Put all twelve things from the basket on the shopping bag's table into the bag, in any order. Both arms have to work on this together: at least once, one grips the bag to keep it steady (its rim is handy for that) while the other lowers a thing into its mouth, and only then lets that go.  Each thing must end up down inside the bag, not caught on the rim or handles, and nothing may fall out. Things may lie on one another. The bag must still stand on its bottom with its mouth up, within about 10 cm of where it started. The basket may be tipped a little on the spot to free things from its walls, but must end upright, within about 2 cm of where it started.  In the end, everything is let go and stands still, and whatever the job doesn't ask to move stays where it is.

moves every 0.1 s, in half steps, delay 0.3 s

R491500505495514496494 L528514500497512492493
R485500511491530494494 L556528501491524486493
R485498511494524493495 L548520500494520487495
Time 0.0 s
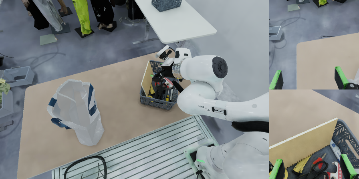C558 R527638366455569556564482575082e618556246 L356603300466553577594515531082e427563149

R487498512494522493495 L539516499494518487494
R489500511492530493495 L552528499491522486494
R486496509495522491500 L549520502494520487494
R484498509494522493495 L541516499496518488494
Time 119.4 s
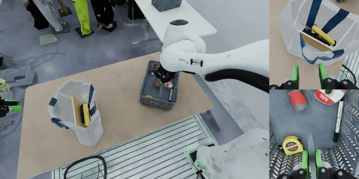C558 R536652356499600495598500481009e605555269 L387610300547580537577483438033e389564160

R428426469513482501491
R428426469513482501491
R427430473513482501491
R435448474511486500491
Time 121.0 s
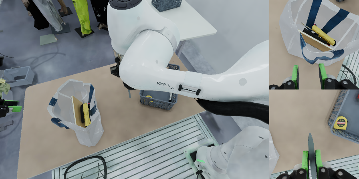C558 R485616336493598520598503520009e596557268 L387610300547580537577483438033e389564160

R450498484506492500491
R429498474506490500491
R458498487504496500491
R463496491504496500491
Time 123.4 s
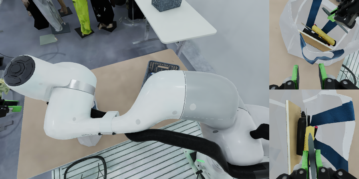C558 R431636316489595528590498543009e556580279 L387610300547580537577483438033e389564160

R494568504493500495491
R491548505
R497528503496500499491
R502526501
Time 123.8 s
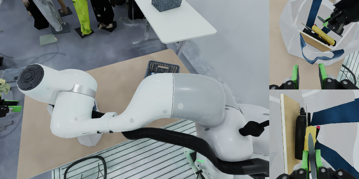C558 R430648317491597524590497543009e554583280 L387610300547580537577483438033e389564160

R499534504496500499491
R496528505
R499516504498500499491
R499514502
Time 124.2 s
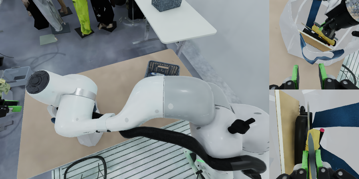C558 R429654317492597522590497543009e552586281 L387610300547580537577483438033e389564160

R499514502498500499491
R499514502
R499512502498500499491
R499514502
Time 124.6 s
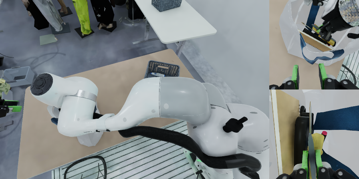C558 R429658317493597521590497543009e551587282 L387610300547580537577483438033e389564160

R499508504
R499506504
R499504502
hold
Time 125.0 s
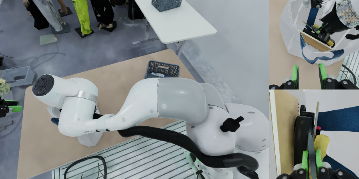C558 R429661317493598520590497543009e550588282 L387610300547580537577483438033e389564160

hold
hold
hold
hold
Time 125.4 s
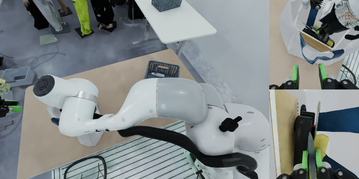C558 R428661317493598520590497543009e550588283 L387610300547580537577483438033e389564160

hold
R500500500498500499514
R500500500498500499509
R499500502500500500509
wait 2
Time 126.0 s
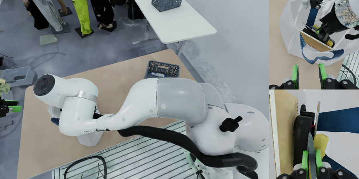C558 R429661317493598520590497543016e550588283 L387610300547580537577483438033e389564160

hold
hold
hold
hold
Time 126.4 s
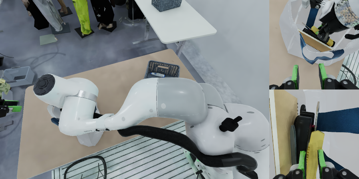C558 R429661317493598520590497543017e550588283 L387610300547580537577483438033e389564160

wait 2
R505450498504500501500
R510402497509500506500
R519372495511500504500
R521384496511500504500
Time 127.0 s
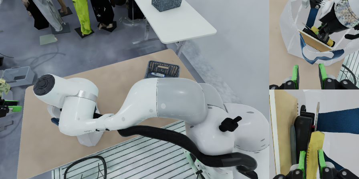C558 R428659317492597521590498543017e551586282 L387610300547580537577483438033e389564160

R522402504511500504500
R530398510511500504500
R553432519504502501505
R563476525496504499505
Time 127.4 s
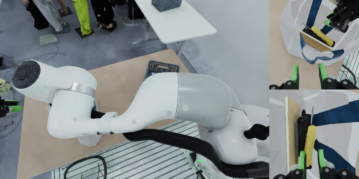C558 R431633317488595529590499543017e557579278 L387610300547580537577483438033e389564160

R566504535492506499500
R540498523
R545496516496502499505
R554504522494504498505
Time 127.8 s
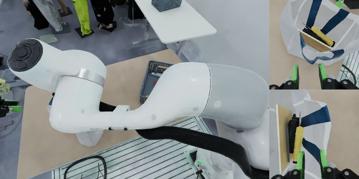C558 R442624323488595530592499540022e565572277 L387610300547580537577483438033e389564160

R569504536492504499500
R549498522
R545500516496502500504
R552504521494506498500
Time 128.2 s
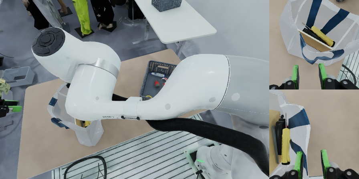C558 R453623329490596527593500537027e573567277 L387610300547580537577483438033e389564160

R568502536494506500500
R546500520
R543502515496502500505
R553504523494504498505
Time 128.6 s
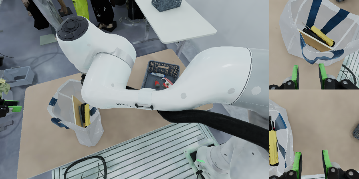C558 R462623333491597524594500534031e579563276 L387610300547580537577483438033e389564160

R569500536494506500500
R548498519496504500500
R544502513496502500505
R553506523494504500505
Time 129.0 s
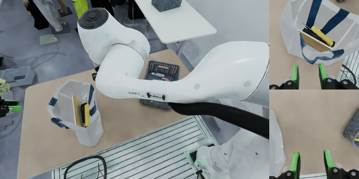C558 R474623340493597521595500531037e586560275 L387610300547580537577483438033e389564160

R569502536492506499500
R548498521
R542506515496502499505
R554514522494504500505
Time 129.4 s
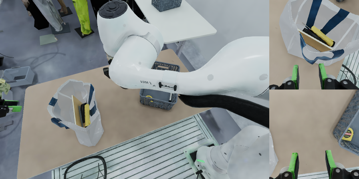C558 R483624345494598519596501528042e590559273 L387610300547580537577483438033e389564160

R569514532492506499500
R544506520
R538514513496502500500
R550524520494504500500
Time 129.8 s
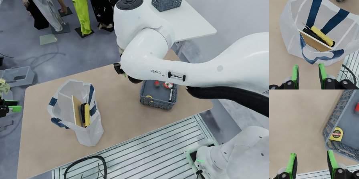C558 R496625352495599515597501524047e595557272 L387610300547580537577483438033e389564160

R566528533494506500500
R538516518
R532522511497502501500
R545532518496504500500
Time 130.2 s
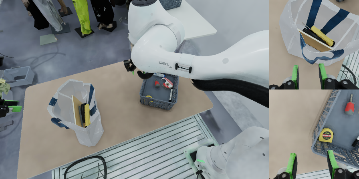C558 R506629357497599511598501521047e598557272 L387610300547580537577483438033e389564160

R560542528494504500500
R536526517
R530528510496504500500
R537540515496506500500
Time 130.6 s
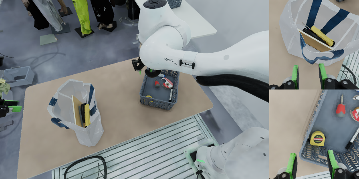C558 R515636362498600509598500518047e600556272 L387610300547580537577483438033e389564160

R550554525496504500500
R530536516497502501500
R528534511496504500500
R535542516496504500500
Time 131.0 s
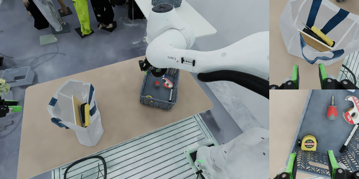C558 R523643366499600506599500515047e600557273 L387610300547580537577483438033e389564160

R545556522494504500500
R528538516
R520524508497502501500
R519522507
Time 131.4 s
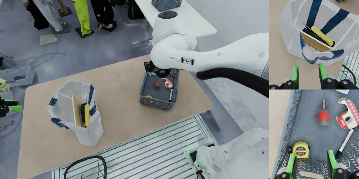C558 R531653369500600503599500512047e601557275 L387610300547580537577483438033e389564160

R524530510497502501500
R516524509
R513516505497502501500
R512512503
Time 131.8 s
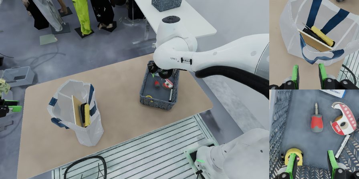C558 R535658372500600502599500511047e600557277 L387610300547580537577483438033e389564160

R510512502
R507512503497500501500
R507512503
R511512504
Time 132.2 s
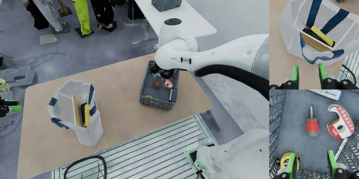C558 R537660373500600501600500510047e600558278 L387610300547580537577483438033e389564160

R506508502
R503504499
hold
hold
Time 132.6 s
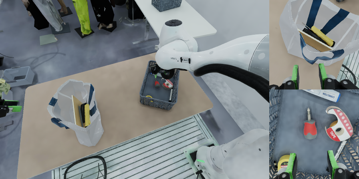C558 R539663374500600500600500510047e600558279 L387610300547580537577483438033e389564160

hold
R501530498
R501560498
R498578499
R497568501
R498552499
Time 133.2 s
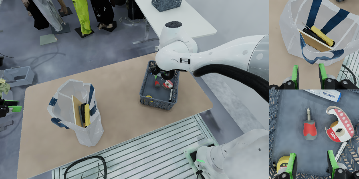C558 R539668373500600500600500510047e599559281 L387610300547580537577483438033e389564160

R498544499
R498530499
R498524499
R499520497
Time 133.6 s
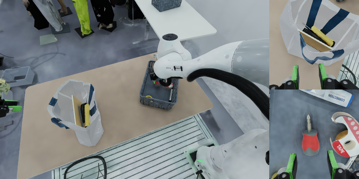C558 R539681373500600500600500510047e596560285 L387610300547580537577483438033e389564160

R498524499
R498520499
R500516500
R501508498
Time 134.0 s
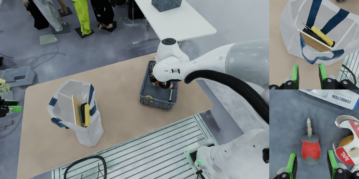C558 R539686373500600500600500510047e594561287 L387610300547580537577483438033e389564160

R500510500
R500512500
R500516500499502502500
R498510499
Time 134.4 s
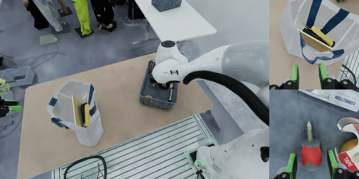C558 R539688373500600500600500510047e593562288 L387610300547580537577483438033e389564160

hold
hold
R500500500500500500460
R500500500500500500460
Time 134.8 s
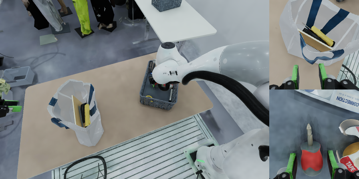C558 R538690373499600500600501509047e593563289 L387610300547580537577483438033e389564160

R500500500500500500460
R500500500500500500464
R500500500500500500466
R500500500500500500466
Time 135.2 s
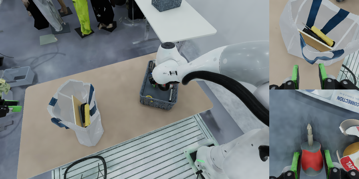C558 R538690373499600500600501509033e593563289 L387610300547580537577483438033e389564160

R500500500500500500466
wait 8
R500468500
R500438500
R501400496
R503390497
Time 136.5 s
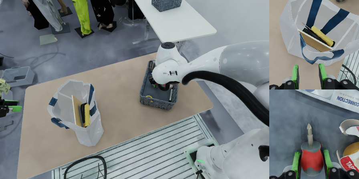C558 R538689374499600500600501509033e594562287 L387610300547580537577483438033e389564160

R490392492
R479396483
R456408469503498497490
R446414463509494499490
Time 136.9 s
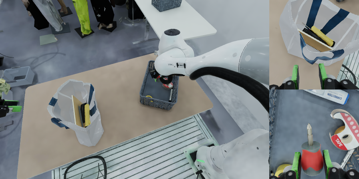C558 R538667373498600500600502509033e598559280 L387610300547580537577483438033e389564160

R435428457511494500490
R434434456511496500490
R429438456510496497490
R428436454510496497490
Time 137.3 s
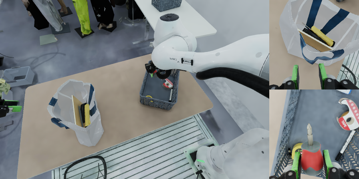C558 R526648366497600505599502513033e601557274 L387610300547580537577483438033e389564160

R440448461509496499490
R451460467508498501490
R455468471506498500490
R471478482
